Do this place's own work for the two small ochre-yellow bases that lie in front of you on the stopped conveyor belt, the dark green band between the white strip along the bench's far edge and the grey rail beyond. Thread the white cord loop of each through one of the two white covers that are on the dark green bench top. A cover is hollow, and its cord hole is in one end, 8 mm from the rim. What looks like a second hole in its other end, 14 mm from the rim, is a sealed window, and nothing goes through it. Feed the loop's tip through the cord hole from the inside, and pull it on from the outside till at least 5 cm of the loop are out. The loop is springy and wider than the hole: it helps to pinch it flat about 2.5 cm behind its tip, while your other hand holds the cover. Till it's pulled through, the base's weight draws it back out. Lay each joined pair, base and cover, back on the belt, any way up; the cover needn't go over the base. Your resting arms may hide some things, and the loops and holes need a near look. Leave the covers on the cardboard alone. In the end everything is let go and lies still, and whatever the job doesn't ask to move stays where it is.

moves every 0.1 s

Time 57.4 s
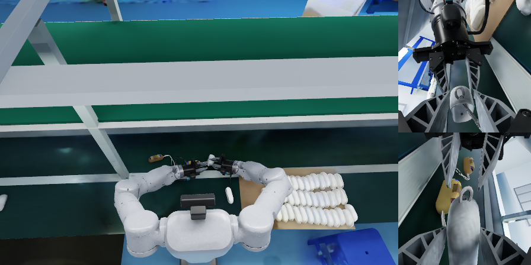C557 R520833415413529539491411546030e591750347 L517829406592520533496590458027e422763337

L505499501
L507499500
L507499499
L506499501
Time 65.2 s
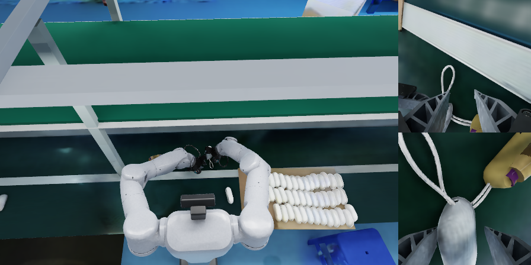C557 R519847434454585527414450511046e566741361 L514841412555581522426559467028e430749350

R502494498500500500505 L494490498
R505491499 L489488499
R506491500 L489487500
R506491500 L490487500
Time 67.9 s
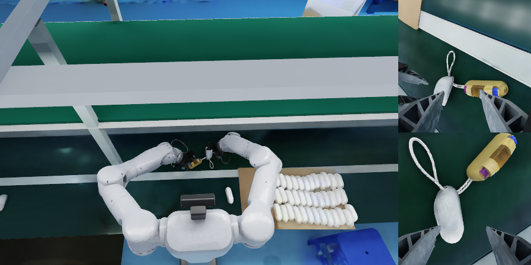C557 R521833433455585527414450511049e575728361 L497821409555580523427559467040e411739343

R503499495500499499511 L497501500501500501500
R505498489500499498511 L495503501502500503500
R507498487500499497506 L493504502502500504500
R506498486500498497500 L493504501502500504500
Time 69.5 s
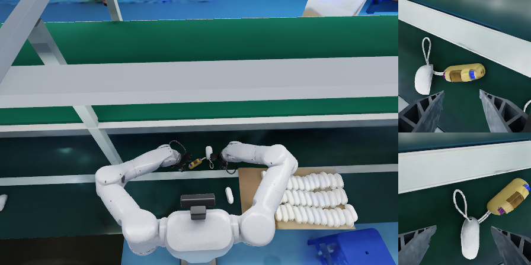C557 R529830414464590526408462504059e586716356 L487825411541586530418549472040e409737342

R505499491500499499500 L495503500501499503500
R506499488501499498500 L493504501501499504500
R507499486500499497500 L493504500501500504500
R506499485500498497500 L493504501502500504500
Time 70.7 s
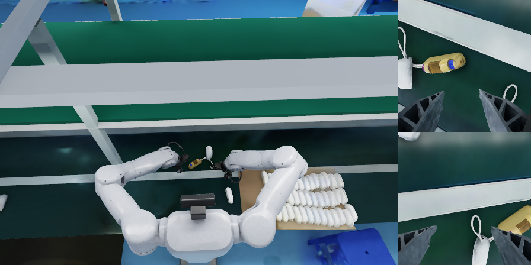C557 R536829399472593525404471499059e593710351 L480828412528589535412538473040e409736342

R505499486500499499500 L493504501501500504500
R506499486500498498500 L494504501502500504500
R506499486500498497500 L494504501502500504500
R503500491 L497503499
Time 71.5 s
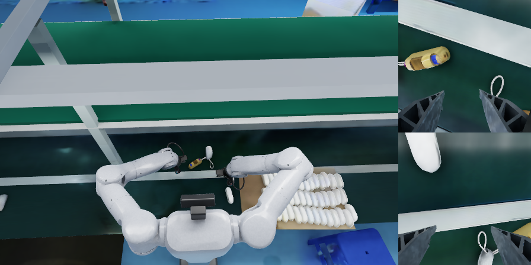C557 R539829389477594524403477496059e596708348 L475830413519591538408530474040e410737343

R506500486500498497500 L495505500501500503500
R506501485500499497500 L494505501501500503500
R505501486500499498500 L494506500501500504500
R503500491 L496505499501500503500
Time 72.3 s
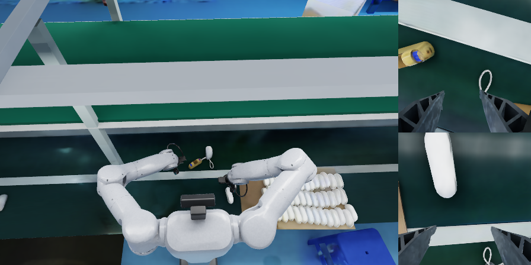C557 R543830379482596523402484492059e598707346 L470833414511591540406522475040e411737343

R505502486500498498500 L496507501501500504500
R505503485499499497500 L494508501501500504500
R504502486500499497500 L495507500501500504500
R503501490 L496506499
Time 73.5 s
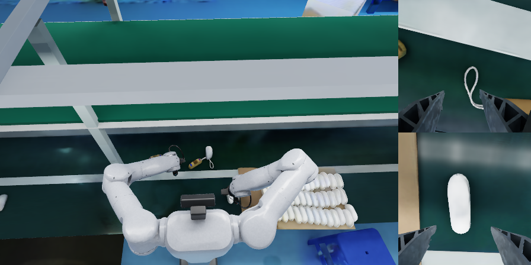C557 R549833365490597522401493486059e599707346 L465838416497590544404509475040e415739346

R502504489499499498500 L497506500
R502504490 L499506499500501503500
R502505489499498498500 L498506500
R503505490 L500506500500500502500
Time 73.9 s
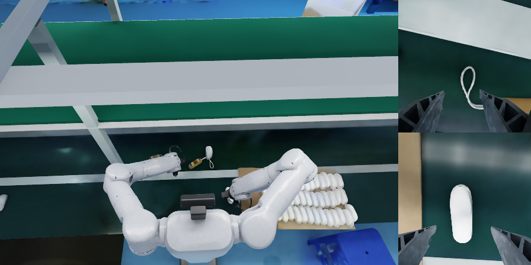C557 R550834361492597522401495485059e598707346 L464839416494589545403507475040e416740347

R502504491 L499506500500500502500
R502504492499499498500 L499506500500500502500
R502503493 L498506500500500502500
R500503494 L499505499501500502500
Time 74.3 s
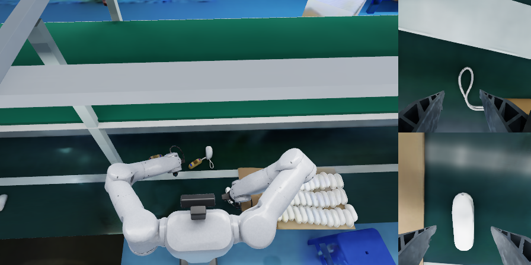C557 R550835359494597521401497485059e598708347 L463841417492589545403504474040e418741347

R500503494500498499500 L499505499
R501503493 L500505499500501502500
R501502494e501503500 L500504499
R502502494 L500504499
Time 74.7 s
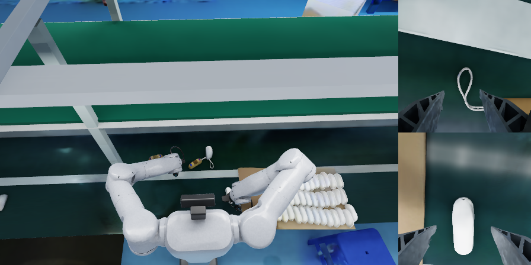C557 R551836357494597522401498483059e598709347 L463841417491589546403503475040e419741348

R501503494499500499500 L499504499500500502500
R501503494 L500505499
R500502495499499499500 L501505500
R500502495 L499504500
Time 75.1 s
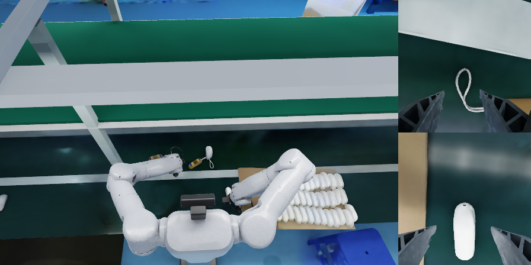C557 R551837356495598521401499483059e598710348 L463842417489588545403502474040e419742348

R501503495 L499504500500500502500
R501503495500499499500 L500504499
R501502495 L501504499
R500501496 L500503499
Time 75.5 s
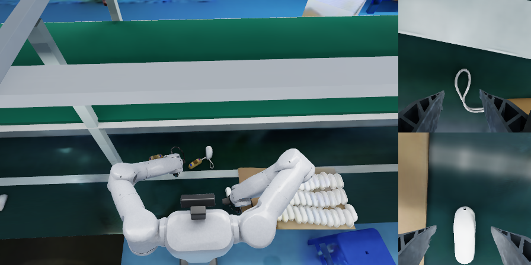C557 R552837354496598521402500483059e597710348 L462843417488588545403500474040e420742348

R500501498 L500503499
L500503499
L500503499
hold
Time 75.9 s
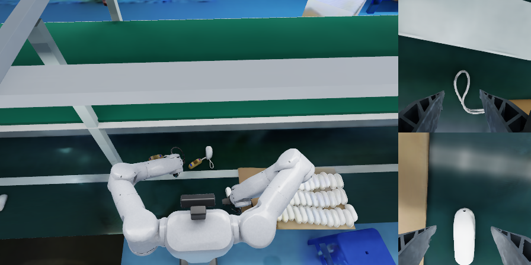C557 R552838354496598521402500482059e597710348 L462843417488588545403500474040e420742348

hold
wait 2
R500505504 L500504502500501500500
R499509508 L499508504500502500500
R498510510 L498511504500503501500
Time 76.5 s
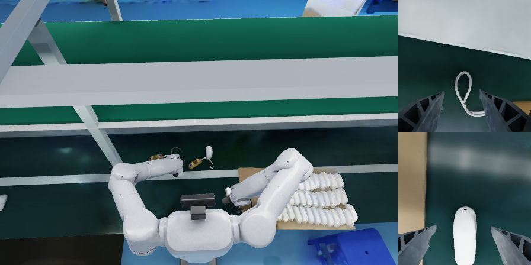C557 R552840356496598521402500482059e596712349 L462845419489588546403500476040e421743348

R498511510 L498511505500503501500
R498511509 L499511504500503500500
R498511509 L498510505
R497512509 L498508502
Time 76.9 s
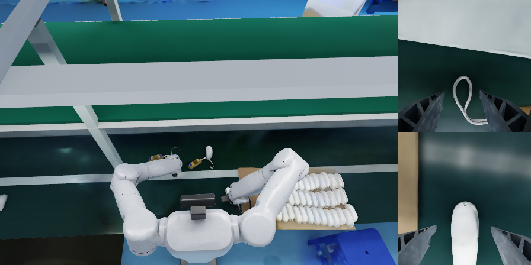C557 R551844360496598521402500482059e594715351 L462849421490588547402500479040e423745349

R497512509 L500505500
R498512508 L501505499
R499507504 L500503499
R499502501499499500460 L500501500499501500460
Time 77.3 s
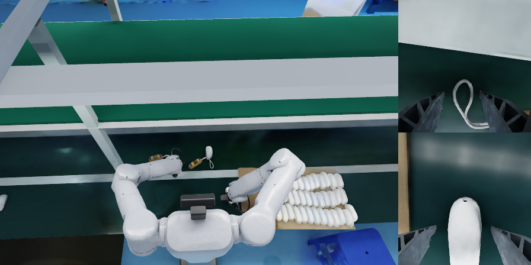C557 R551848362496598521402500482053e592718353 L462851421490588547402500480033e424746349

R499500500499499500460 L499501499499501500460
R499500501500500500470 L498501499499500501474
R499499502501500500486 L498501499500500501494
R499499501501500500486 L498501498
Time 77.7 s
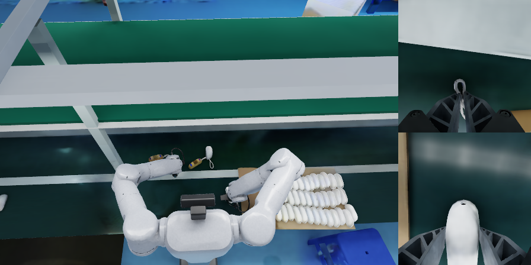C557 R550848363497598521402500482030e592718353 L462851421490588547402500480004e424746349

R499500500500500500486 L498501498
L499501499
R500494500 L499496499
R500488500 L499490499
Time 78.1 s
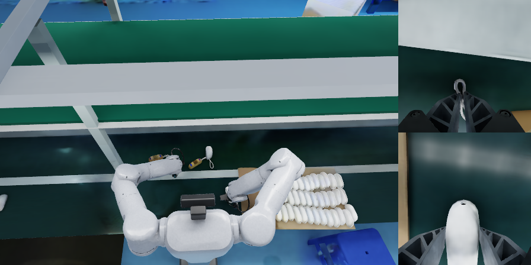C557 R550846362496598520402500481030e592717353 L462850420490588546402499480003e423745349

R501485500 L500485501
R501484500 L501483504
R502489500 L502487504
R501489501 L502486504
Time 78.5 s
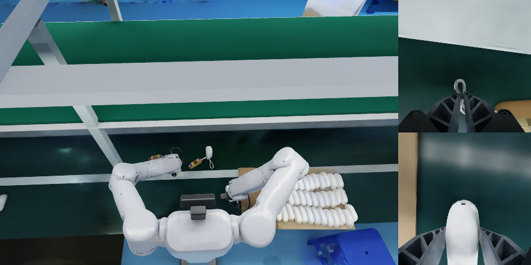C557 R550841362496598521402500481030e594712351 L461846419490588546402499481003e421743349

R502487500 L502484503
R501485501 L502482504
R501485501 L502482504
R501490500 L502487505
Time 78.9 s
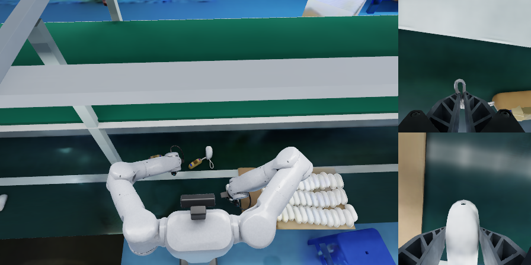C557 R550836363496598521402500481030e595709349 L461841419490588546402499481003e419740348

R501496500 L502492505
L502495503
L502496503
L502496504
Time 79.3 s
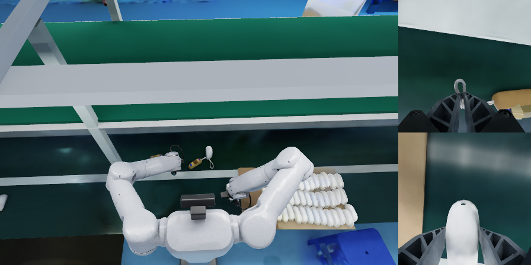C557 R550835363496598521402500481030e596708349 L461841420490588546402499481003e419740348

L502496504
L501496503
L501498502
hold
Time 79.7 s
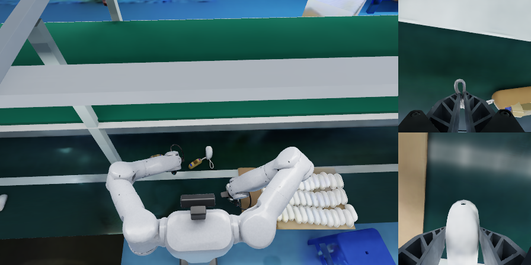C557 R550835362497598521402500482030e596708349 L462840420490588546402499480003e419740348

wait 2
R495499503500501503490 L500499499501498495498
R490499507500502505490 L499499498503497491498
R489498510501502505490 L496501496503497491498
R489498510501502505490 L497502494502497490498
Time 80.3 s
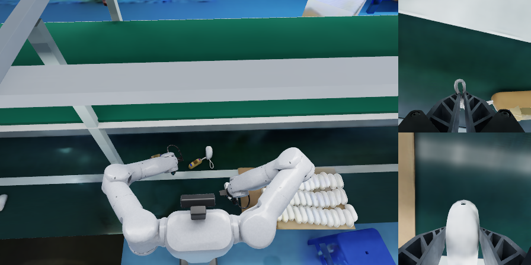C557 R547835365491597521401495484030e597708348 L462839420499586550403512477003e414740345

R488499509500503506490 L498501495502497489498
R489499509500503505490 L496501495502497491498
R489499509501503505490 L497501494502497491498
R487499509501502506490 L498501494502497489498
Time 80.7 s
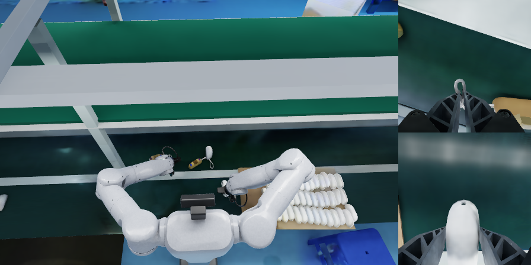C557 R542834368485596521402487488030e598709348 L462838420509583554407527475003e409741340

R488500509500502505490 L497502494501497490498
R489500509500503505490 L496502495501497490498
R488499510500503506490 L498501495502497489498
R489499509500502506490 L496501495501497490498
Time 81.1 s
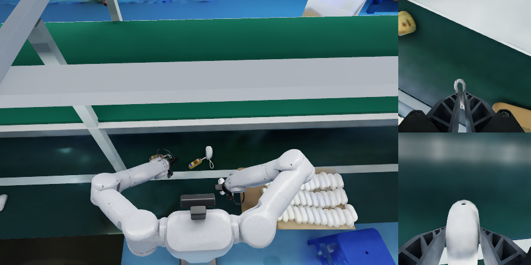C557 R537834371478595522403479491030e598711347 L461838419520579558413542473003e404742335

R488499509500502505490 L497502494500498490498
R488499509500503505490 L497501495501498489498
R488499509500502505490 L496502494500497490498
R488499509500502505490 L496502494500497490498
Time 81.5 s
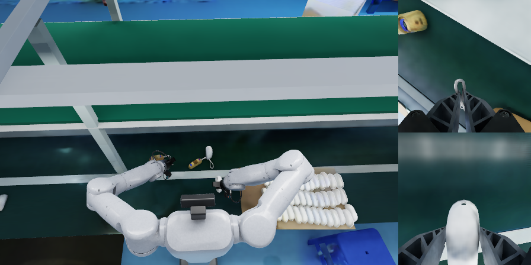C557 R533833374472593522404472495030e598712348 L461837417530574560422555471003e401743331

R488499509500502506490 L498501495500498489498
R488499508500502506490 L496502495499498490498
R489500509500503505490 L495502496500498490498
R488499509500502505490 L496501496500498490498
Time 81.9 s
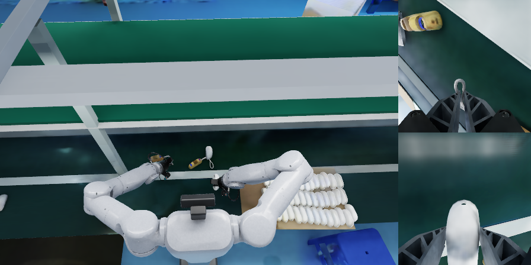C557 R528833377465591523406465498030e598714348 L461836416540568562432567470003e398744327

R488499509500502505490 L495503494499498491498
R488499509499502506490 L496502495499499490498e496507489
R487499509499502506490 L496502495499499489498e496508489
R489499509500502505490 L495502496499498490498
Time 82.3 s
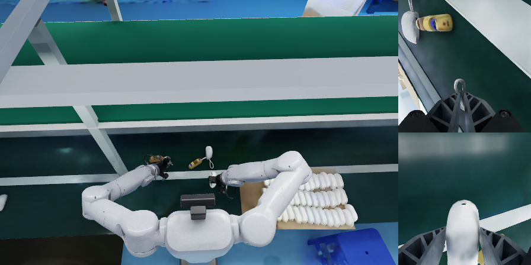C557 R523832381459588523409458502030e598716349 L460836415549561562443577470003e397746323

R488499508500501505490 L496502495498498490498
R487500508499502505490 L496502496498499489498
R487500508499502505490 L496502496498499490498
R487499508499501506490 L495502496498499490498
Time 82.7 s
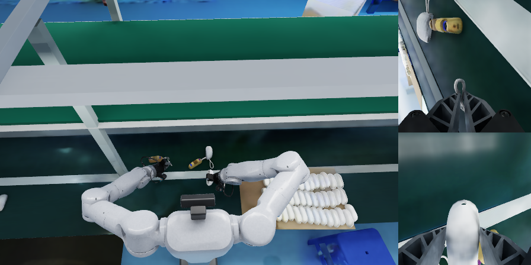C557 R519831383453585523413451505030e597718349 L460835414557554562456584468003e397747322

R487499508499502506490 L497501495498499489498
R488499508499502505490 L496503496498499490498
R488499508499501505490 L497502496498500490498
R487499509499501505490 L498501496498500489498
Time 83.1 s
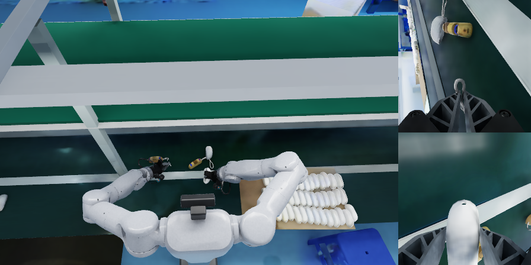C557 R514831387447582523417445508030e596720350 L459834413565545561470589466003e397749321

R488500509499502505490 L498502496498500490498
R487499508499502506490 L499502496497501490498
R487499508499502506490 L499501496497501489498
R487499508499501505490 L498501497498500490498
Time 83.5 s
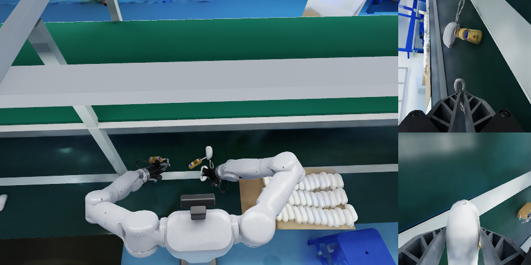C557 R509830390442578523422439511030e595723351 L458834412572536560484592464003e399752321

R487500508499501505490 L498503496497500490498
R486499508499501506490 L499502496497501489498
R488499507499501505490 L499501496497501490498
R488499508499502505490 L499502496497502490498
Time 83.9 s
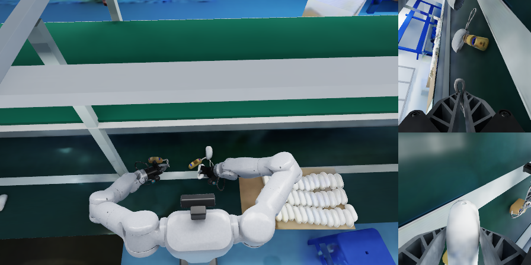C557 R505830393437574523427433514030e593725352 L457833411578526557497592461003e402756322

R486499509498502506490 L499501496497502489498
R487500507498501505490 L499503497497501491498
R487500508499501505490 L500503498498501495498
R486499508499501506490 L501502498
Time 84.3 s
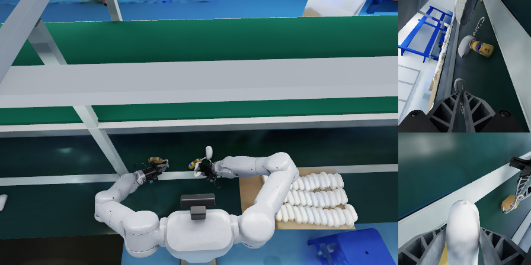C557 R500829396432569523433428518030e591728354 L457833410581520555506591459003e405759324

R487499508498501505490 L501501499
R487499508498501505490 L501501499
R486498509499501506490 L501501498
R487499507499501505490 L501501498
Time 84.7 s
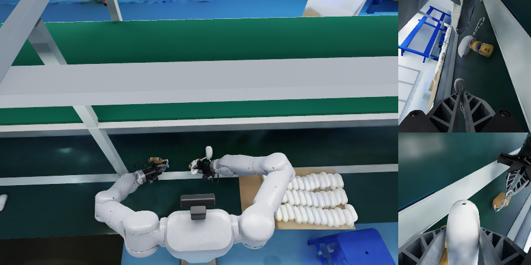C557 R496828399427565522439424521030e588731355 L457833410581520555506591459003e405759324

R487500507498501505490
R486499508498501506490
R487499508498501505490
R487500507498501505490
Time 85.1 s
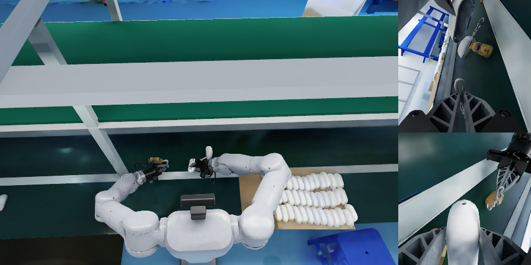C557 R491828402423560521445420524030e585734356 L457833410581520555506591458003e405759324

R485499507498501506490
R486500506498501506490
R486500507498501506490
R486501507498501505490
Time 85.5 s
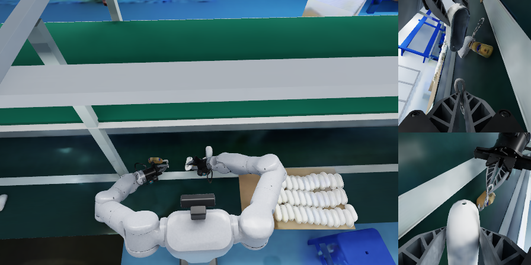C557 R486828405419554521452417528030e582738357 L457833410581520555506591458003e405759324

R486501506498501505490
R485501506498500506490
R485502506498500506490
R486502506498501505490
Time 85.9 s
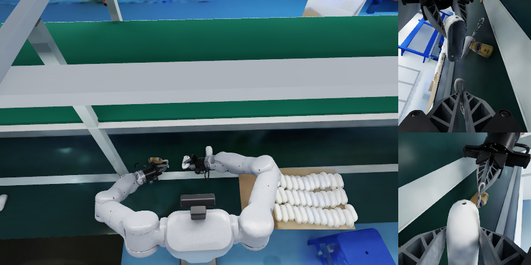C557 R481828408415549520458415531030e577742357 L457833410581520555506591458003e405759324

R485502504498501505490
R484502505498501506490
R485502504498500505490
R486503503498500505490 Le500496504
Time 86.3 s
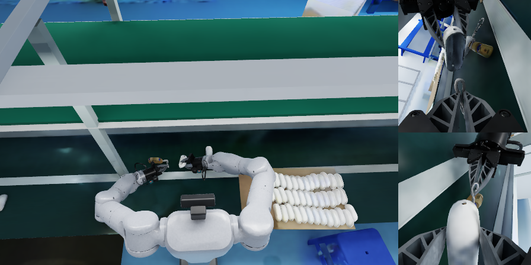C557 R476829410412543519465413534030e573746357 L457834409581519555507591458003e405759324

R486502503498500505490 Le500495504
R487504502498501504490
R488503502498501504490 L500499502
R489503501498500504490
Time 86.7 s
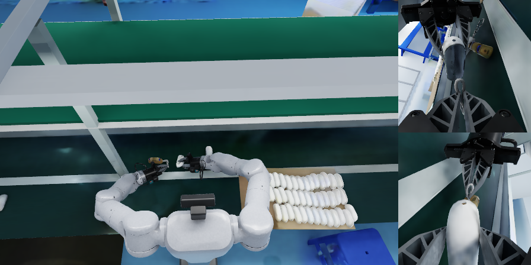C557 R472830411410539519470412537030e568750357 L457833409581519555506591458003e405759325

R490502501499500503490
R491502501499500503490
R491502500499500503490
R492503501499500503490
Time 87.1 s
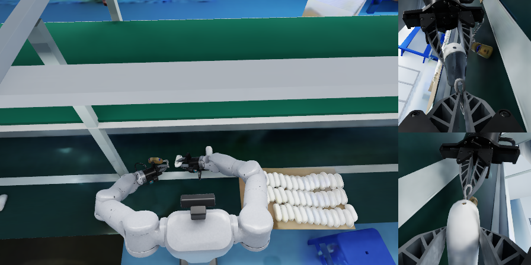C557 R470831411408536518473412538030e565753357 L457834409581520555506591458003e405759325

R492502500
R494501501499501502490
R494500500
R495501500499500502490
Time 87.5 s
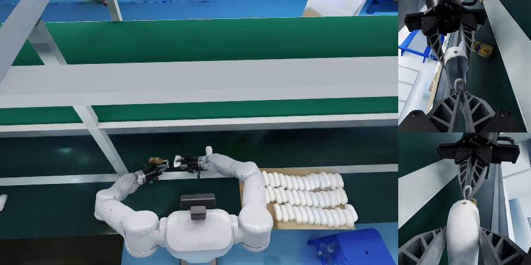C557 R468831411408534518475412540030e563755356 L457834410581520555506591458003e405758325

R494501499
R494502500499500502490
R493502500
R494502500499500502490 Le500496504
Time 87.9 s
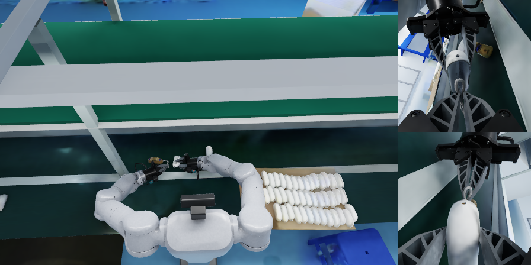C557 R467832411407533517477412541030e560757355 L457833410581519555507591458003e405758325

R493501499499500503490 Le500495504
R494502500
R494502499499500502490
R494501500
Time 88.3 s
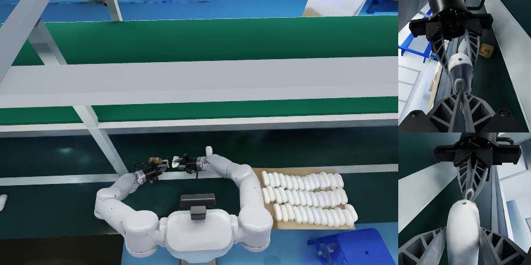C557 R465833411406531517479412542030e557759354 L457833410581519555506591459003e405758326

R496501500
R497500499
R498499500
hold
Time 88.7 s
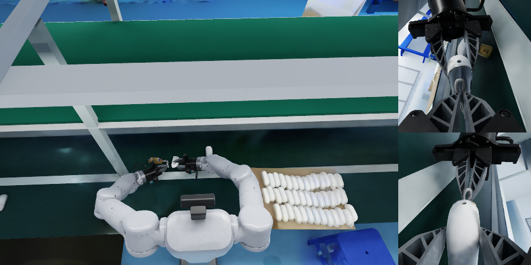C557 R465833411406530517479412542030e557759354 L457834409581520555506591458003e406758326

hold
hold
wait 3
L504502504
L507504509
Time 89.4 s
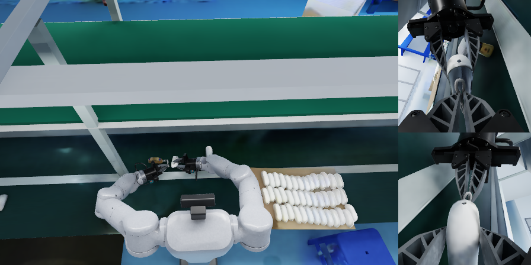C557 R464833411406530517479412542030e556759354 L458834411581519555506591459003e406758327

L511505509
L512505508
L511501501
L510497494
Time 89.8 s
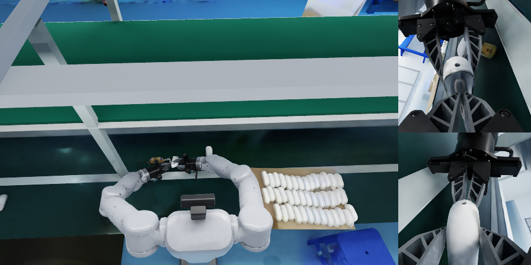C557 R464833411406530517479412542030e556759354 L463835413581520555506591459003e409760329

L505496494
L501496496
L500496495
L500497496
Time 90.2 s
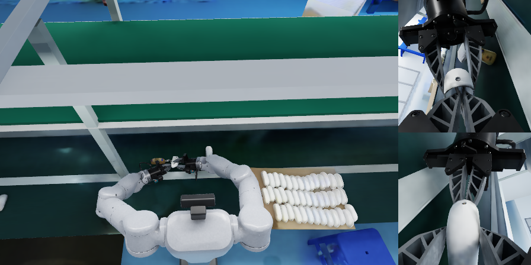C557 R464833411406530517479412542030e556759354 L464834411581519555506591458003e407758328

L499497496
L500497495
L499497495
L500497495
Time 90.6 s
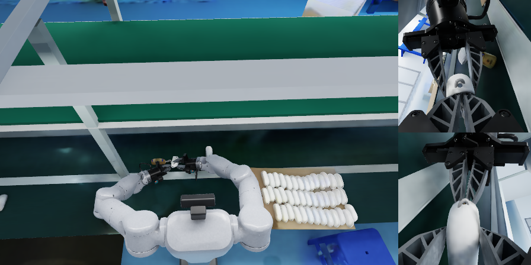C557 R464833411406530517479412542030e556759354 L465832409581519555507591459003e405757326

L500497495
L500498495
L499499497
L498500498
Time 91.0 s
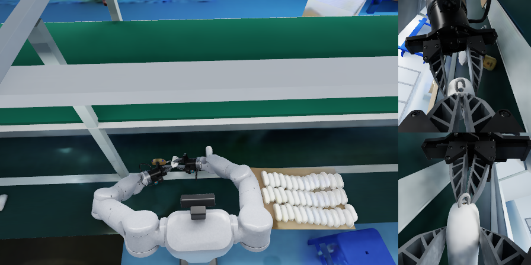C557 R464833411406530517479412542030e556759354 L465832408581519555507591459003e404756326

hold
hold
L499500499500500501514
L499500499500500501509
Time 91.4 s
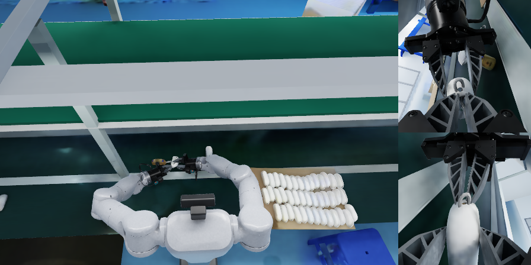C557 R464833411406530517480412542030e556759354 L464832408581520555506591459008e403755325

L500500500500500500506
hold
hold
hold
L495498496
